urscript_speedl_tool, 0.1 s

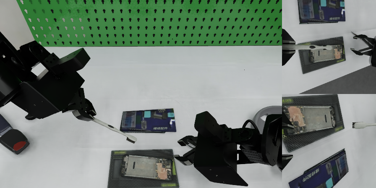R 128 513 259, -66 70 28, 36 -4 93, 45. L -141 381 297, 53 83 -14, -17 -6 -98, 10. Camera 580, 0 71 71, 100 -1 0

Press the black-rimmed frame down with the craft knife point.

speedl(in_tool([-0.038, 0.033, -0.054, -0.11, 0.27, 0.12]), a=5) # right
rq_move(149) # right
speedl(in_tool([0.000, 0.000, 0.000, 0.00, 0.00, 0.00]), a=5) # left
rq_move(248) # left
